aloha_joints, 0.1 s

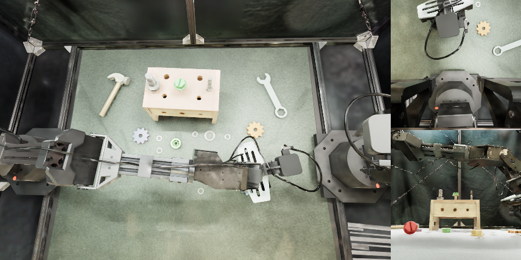R joints 2 -51 35 -2 96 4, 2 -336 258, 1 20 -98, 100 0 1, 58. L joints -5 59 -49 12 56 -22, -13 -205 12, 13 -44 -89, 97 24 2, 48. Camera -58 -45 645, 25 5 -97, 2 -100 -5
[-0.085, 1.026, -0.851, 0.211, 0.973, -0.378, 0.83, 0.040, -0.895, 0.605, -0.035, 1.671, 0.075, 0.99]

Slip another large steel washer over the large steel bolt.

[-0.084, 1.027, -0.848, 0.210, 0.972, -0.379, 0.79, 0.040, -0.895, 0.605, -0.035, 1.671, 0.075, 0.99]
